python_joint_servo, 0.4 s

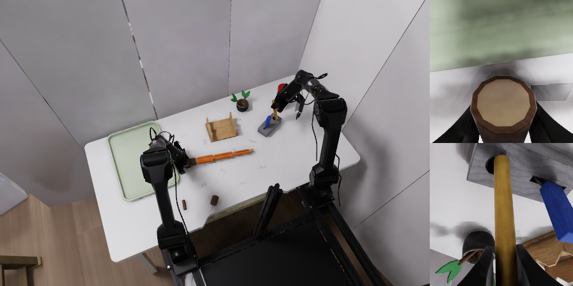R joints -15 112 -82 28 56 102, 424 -331 133, 25 33 -91, -76 65 3, 15. L joints -11 126 -73 -37 48 -64, 355 141 18, -8 -45 -89, 99 -17 -1, 34. Camera -333 279 1292, 49 -20 -85, -38 -92 -1
right.servo_j([-0.256, 1.962, -1.424, 0.487, 0.977, 1.776])
right.gripper.move(0.015)
left.servo_j([-0.186, 2.191, -1.266, -0.653, 0.834, -1.108])
left.gripper.move(0.034)

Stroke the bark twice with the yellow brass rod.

right.servo_j([-0.253, 1.966, -1.395, 0.500, 0.934, 1.743])
right.gripper.move(0.000)
left.servo_j([-0.192, 2.193, -1.272, -0.645, 0.844, -1.109])
left.gripper.move(0.023)
